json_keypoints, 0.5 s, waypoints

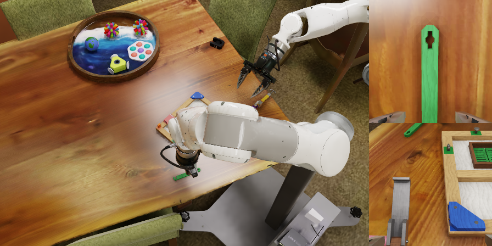R 356 -38 122, -2 85 -53, 100 3 0, 63. L 308 344 68, 0 0 -100, -91 41 0, 32. Camera -33 693 1204, 36 -36 -86, -71 -70 0
{"right": {"points": [358.8, -139.9, 186.3, 314.3, -39.6, 122.3, 397.4, -37.0, 122.6]}, "left": {"points": [308.0, 344.2, 187.7, 283.9, 354.5, 67.7, 331.3, 333.5, 67.6]}}

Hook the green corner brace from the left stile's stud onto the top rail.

{"right": {"points": [358.7, -139.6, 186.5, 314.0, -39.4, 122.5, 397.6, -36.8, 122.7]}, "left": {"points": [307.5, 340.2, 133.1, 283.0, 350.3, 13.1, 331.1, 329.5, 13.0]}}
